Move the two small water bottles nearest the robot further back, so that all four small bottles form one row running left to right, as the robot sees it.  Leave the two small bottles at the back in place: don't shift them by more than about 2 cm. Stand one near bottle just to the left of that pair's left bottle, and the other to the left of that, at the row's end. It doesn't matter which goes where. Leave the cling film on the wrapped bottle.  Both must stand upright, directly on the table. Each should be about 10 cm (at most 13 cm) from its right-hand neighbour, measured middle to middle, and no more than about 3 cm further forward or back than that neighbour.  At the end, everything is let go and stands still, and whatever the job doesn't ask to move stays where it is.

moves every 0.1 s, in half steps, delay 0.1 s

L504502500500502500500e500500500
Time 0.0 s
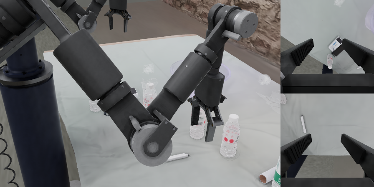C529 R545636429497600499534500406074e504604387 L471623629497600502590504457073e438600591

R506498498 L506510500500510500500e494506504
R506498498 L518516502500522496500e492508508
R504498500 L530522501498532494500e488510510
L538526499498542494500e486512514
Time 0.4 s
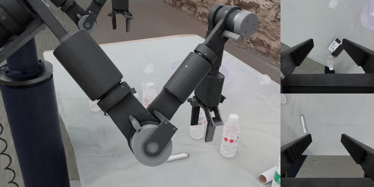C529 R545636429497600499534500406074e504604387 L477624629503600502582499442073e438601592

L546530495500550492500e484514518
L552536487498558490500e480516518
L556540477496564490500e478516520
L557542465496566488500e479518524
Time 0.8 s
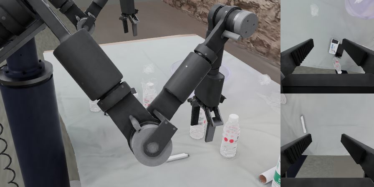C529 R545636429497600499534500406074e504604387 L491629626513599498547492412073e435603596

L557544453496570486500e475518525
L553546443494574484500e475518525
L547548429490574482500e473518527
L538546417488572482500e471518529
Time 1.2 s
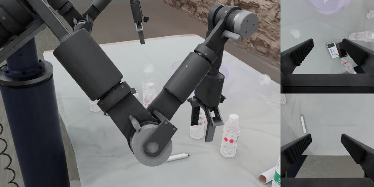C529 R545636429497600499534500406074e504604387 L506636612523596483488486402073e430606601

L528544409486570480500e471516529
L518542406484566478500e469516527
L506540402482562478500e469516525
L498534400482558478500e471514525
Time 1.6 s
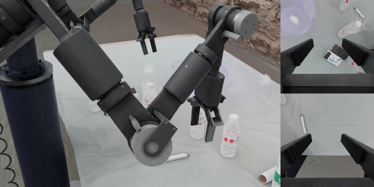C529 R545636429497600499534500406074e504604387 L513642590526587459436484425073e425609607

L490528404480552478500e471512525
L484522410478546478500e470512523
L480516418478540478500e472512521
L478512424480532480500e472510519
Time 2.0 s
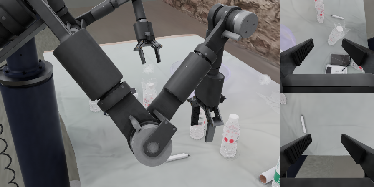C529 R545636429497600499534500406074e504604387 L513644568522574436410491458073e420611611

L479510434480526484500e476510519
L477508446482522486500e478508516
L481504458484516488500e480508512
L483506468486512490500e482508510
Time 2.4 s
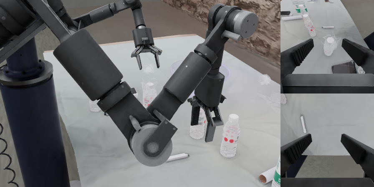C529 R545636429497600499534500406074e504604387 L510642555519561423403500476073e416612614

L486506478490506494500e484506508
L488508488e490504504
L490510498e494502500
L492508500
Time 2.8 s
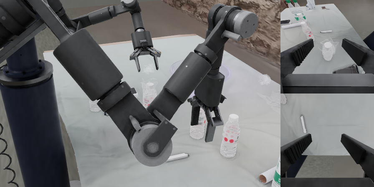C529 R545636429497600499534500406074e504604387 L509643552519557420402503479073e415613616

L494508500
L494508500
L492508500
L496506500
L498504500
hold
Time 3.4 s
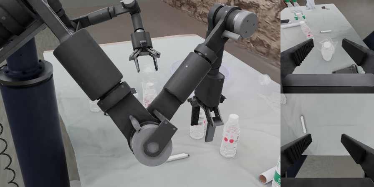C529 R545636429497600499534500406074e504604387 L508643552519557420402502479073e414613615

hold
L500512494
L504520490
L504522488
L502520488
L502518488
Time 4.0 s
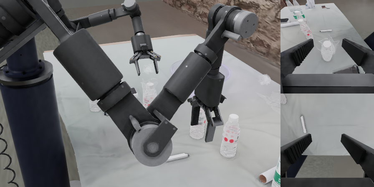C529 R545636429497600499534500406074e504604387 L509647550519557420402501478073e414614614

L502516490
L502512492
L502510492
L502512494
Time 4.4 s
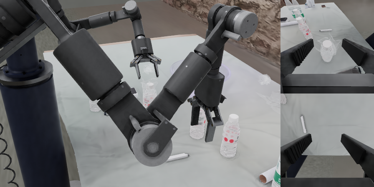C529 R545636429497600499534500406074e504604387 L509650549519557420402501478073e414614613

L502512494
L502510494
L502508494
L502508494
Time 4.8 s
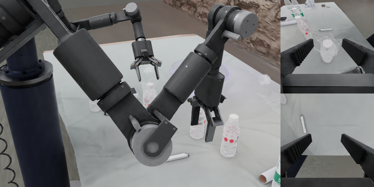C529 R545636429497600499534500406074e504604387 L510652547519557420402501478073e414615612

L500508494
L500506496
L502506496
L502506496
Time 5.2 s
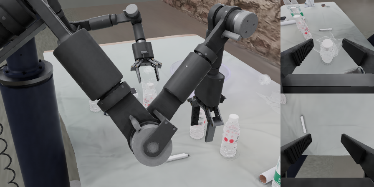C529 R545636429497600499534500406074e504604387 L510654546519557420402501478073e414615611

L500504496
L500504498
L500504498
L502504498
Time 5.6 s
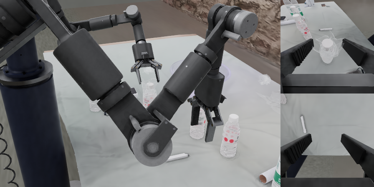C529 R545636429497600499534500406074e504604387 L510655546519557420402501478073e414615611

L502504498
L500504496
L500504496
L502504498
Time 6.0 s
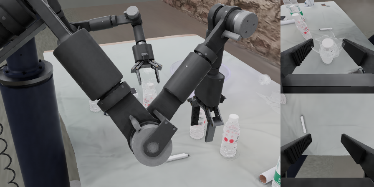C529 R545636429497600499534500406074e504604387 L510656545519557420402501478073e414615610

L502504498
L500504498
L500504496
hold
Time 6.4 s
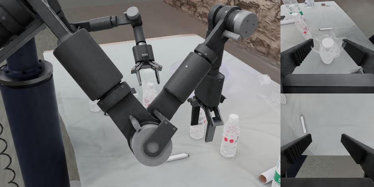C529 R545636429497600499534500406074e504604387 L511656545519557420402501478073e414615610

hold
hold
hold
L500500500500502498460
L500500500500502500460
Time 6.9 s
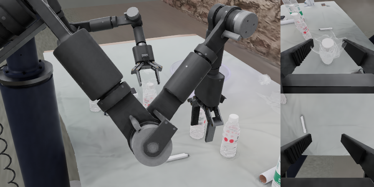C529 R545636429497600499534500406074e504604387 L510657545518557420402502479068e415615610

L500500502500500500460
L502498500500500500460
L500500500500500500469
L500500502500500500469
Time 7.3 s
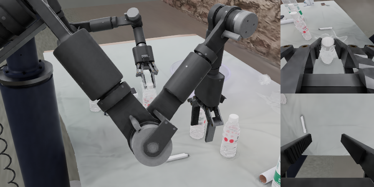C529 R545636429497600499534500406074e504604387 L510657545518557420402501479032e415615610

L498502500500500500469
L502486500
L500476500
L500472500
L500472500
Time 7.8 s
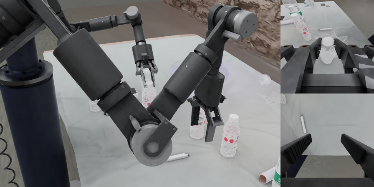C529 R545636429497600499534500406074e504604387 L510654545518557420402501479032e415615610

L502474500
L502472500
L502470500
L502470500
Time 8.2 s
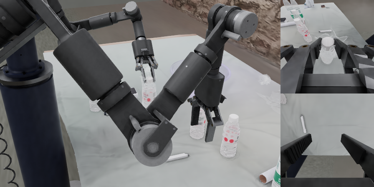C529 R545636429497600499534500406074e504604387 L510648545518557420402501479032e415615611

L502472500
L500474500
L500486502
L502496502
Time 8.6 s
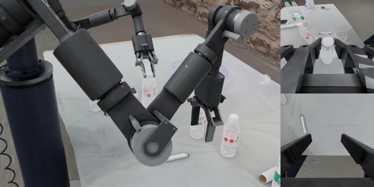C529 R545636429497600499534500406074e504604387 L510644545518557420402501479032e416614611

hold
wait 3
L530504495500494500490e512498488
L600516484498476500490e537494457
L661526467498460500490e558488423
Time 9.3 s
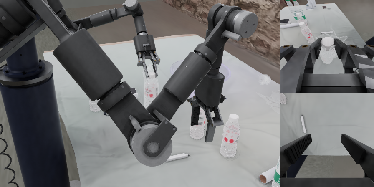C529 R545636429497600499534500406074e504604387 L520646544525558422404502471032e420612607

L675528452498456500490e568478405
L645520445498464500490e562474409
L587512454500480500490e543478437
L531500473e519488472
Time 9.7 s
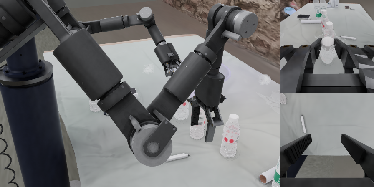C529 R545636429497600499534500406074e504604387 L550652536545558431416502447032e430609593

L506498490
hold
hold
hold
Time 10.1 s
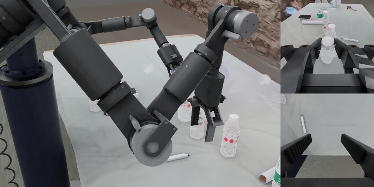C529 R545636429497600499534500406074e504604387 L550652535545558432416502446032e431608591

L502504500
L504508500
L504508500e505492526
L504508500e503490532
L500514508
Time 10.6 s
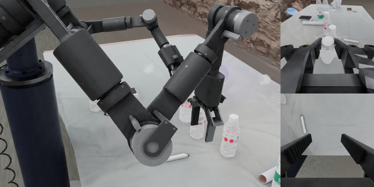C529 R545636429497600499534500406074e504604387 L551652534545557431416501446032e432608592

L502510504
L502506500
L502504498e504492522
L502504498e505490528
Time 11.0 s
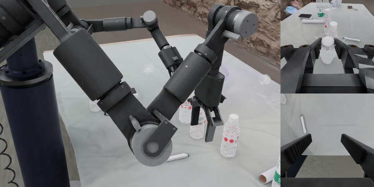C529 R545636429497600499534500406074e504604387 L552654534545556431416501446032e432607595

L500510506
L502508504
L502504502
L500504500
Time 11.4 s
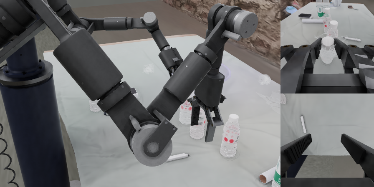C529 R545636429497600499534500406074e504604387 L552656535545557432416501446032e433606598

L502504500e504490518
L502504498e506488522
L500508504
L500506502
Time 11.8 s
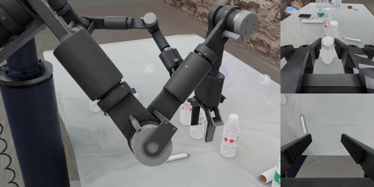C529 R545636429497600499534500406074e504604387 L553657535545557431416501446032e433604600

L502504502
L502504500
Le504492510
Le504492512
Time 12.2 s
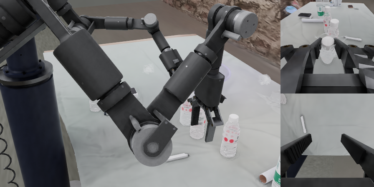C529 R545636429497600499534500406074e504604387 L553657534545557431416501446032e434604601

L500502504
hold
hold
L500500500500500500540
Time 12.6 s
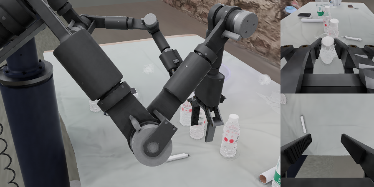C529 R545636429497600499534500406074e504604387 L553657535545558432416502446032e434603602

L500500500500500500540
L500500500500500500539
L498502500500500500520
L500500500500500500507
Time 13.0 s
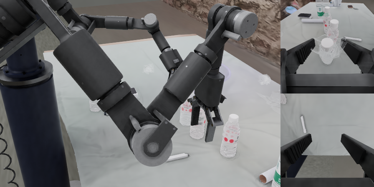C529 R545636429497600499534500406074e504604387 L553657535545557431416502446072e434603602

hold
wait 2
L496490504
L494478510
L494476512
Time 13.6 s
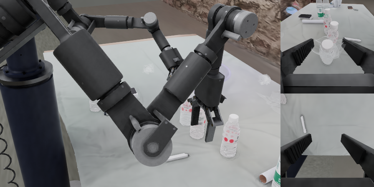C529 R545636429497600499534500406074e504604387 L553654535545557431416501446072e433603603

L492478512
L492476512
L494476512e497492526
L494476512e497492526
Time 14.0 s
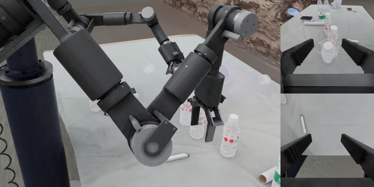C529 R545636429497600499534500406074e504604387 L551649538545557431416501446072e432603606

L492480516
L496488508
L500498502
hold
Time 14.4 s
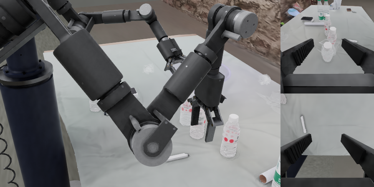C529 R545636429497600499534500406074e504604387 L550646539545557431416502446072e431603609

hold
L490502502500504502500e498500504
L464512507502512502500e492502512
L432520513506520504500e481506524
L398528520508530506500e473508533
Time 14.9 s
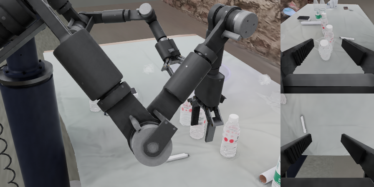C529 R545636429497600499534500406074e504604387 L544648540540559429412502452072e430603611

L371530527508540504500e467508541
L345528535506546506500e459508547
L327520544504552506500e455506551
L317510552502556504500e453502553
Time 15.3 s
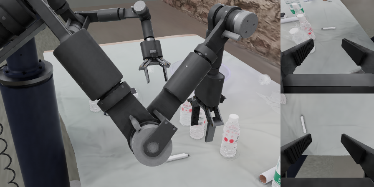C529 R545636429497600499534500406074e504604387 L509653546508564423401500490072e422604621

L313498560500558502500e451502553
L317490566496556502500e451500549
L329482566492552502500e453498545
L349480565492548500500e459496539
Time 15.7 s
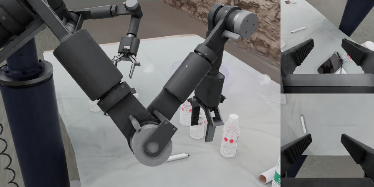C529 R545636429497600499534500406074e504604387 L474651557477562425404499529072e414604630

L377480559494540500500e467494533
L411482546494530502500e475494525
L449488527496516502500e486496514
L482496510e492500506
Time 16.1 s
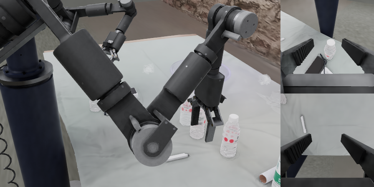C529 R545636429497600499534500406074e504604387 L449647568456558431416501554072e408603636

L496500502
hold
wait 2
L496508496
L494516492
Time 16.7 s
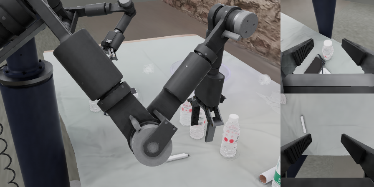C529 R545636429497600499534500406074e504604387 L448647568456558431416501555072e407603636

L494516490
L494514490
L494512492
L494512492
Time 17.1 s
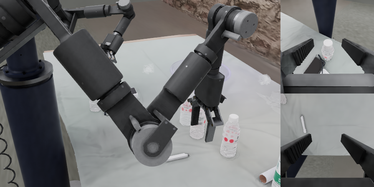C529 R545636429497600499534500406074e504604387 L447650567456558431416501554072e405605635

L494510492
L496508494
L496508494
L496508494
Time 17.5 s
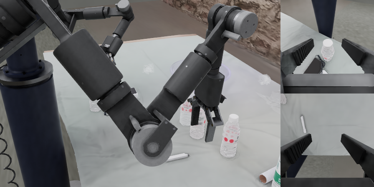C529 R545636429497600499534500406074e504604387 L446652566456558431416501554072e405606635

L496508494
L498506496
L498506496
L498506496
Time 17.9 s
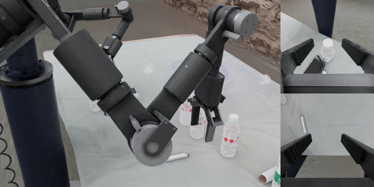C529 R545636429497600499534500406074e504604387 L446653565456558431416501554072e404607634

L498504496
L498504498
L498504498
L498504496
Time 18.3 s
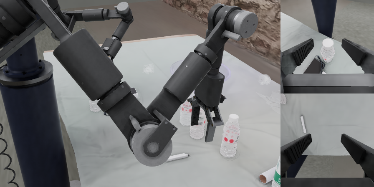C529 R545636429497600499534500406074e504604387 L445654564456557431416501554072e404607634

L498504496
L498504498
L498504498
L498504496
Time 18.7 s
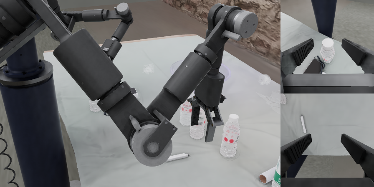C529 R545636429497600499534500406074e504604387 L445655564456557431416501554072e403608634

L498504496
L498504496
L498502498
hold
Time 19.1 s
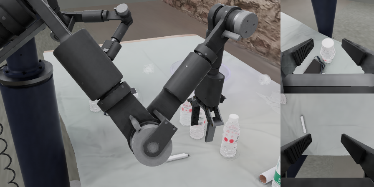C529 R545636429497600499534500406074e504604387 L445656563456557431416501554072e403608633

hold
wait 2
L500500500500500500460
L500500500500500500460
L500500498500500500460
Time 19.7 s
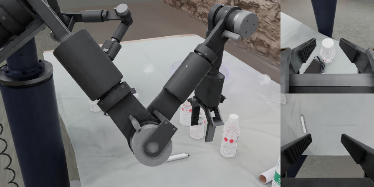C529 R545636429497600499534500406074e504604387 L445656563456557431416501554053e403608633

L500500498500500500460
L500500500500500500469
L500500500500500500469
L500500500500500500469
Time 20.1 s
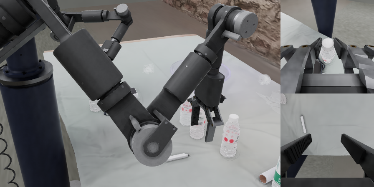C529 R545636429497600499534500406074e504604387 L445656563456557431416501554032e403608634

L500488500
L500476500
L502474500
L502472502
L500474502
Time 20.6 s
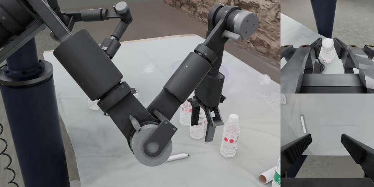C529 R545636429497600499534500406074e504604387 L444651562455557431416500555032e403607634

L502476502
L502472500
L502470500
L502472502
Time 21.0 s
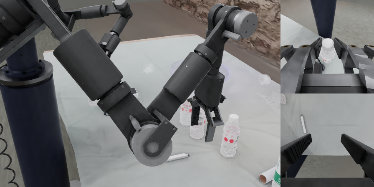C529 R545636429497600499534500406074e504604387 L444646562455557431416500555032e404606635

L500476502
L500486502
hold
hold
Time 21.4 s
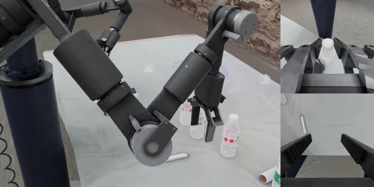C529 R545636429497600499534500406074e504604387 L444643562455557431416500555032e405605636

hold
L520502496500496500490e506500496
L570508483500480498490e520498488
L631512471500462496490e536498477
L681514470500448498490e553494467
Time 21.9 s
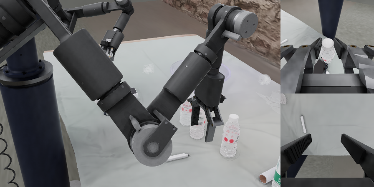C529 R545636429497600499534500406074e504604387 L459645560467558426409501541032e409604633

L719514471498440498490e567488459
L738512481498436498490e575482452
L736510493498436500490e577478446
L718508503498440500490e573474446
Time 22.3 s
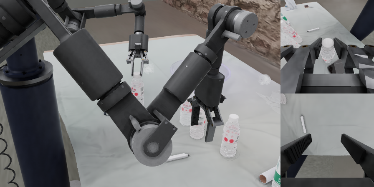C529 R545636429497600499534500406074e504604387 L502649557502558419400502500032e420602626

L690508506498448500490e567472449
L652508507498458502490e557472455
L608504504498468502490e543476465
L562500501498482500490e524486479
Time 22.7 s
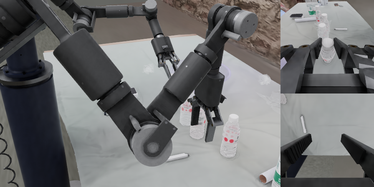C529 R545636429497600499534500406074e504604387 L540651559531558425407501463032e432597617

L522500500e510494492
hold
hold
hold
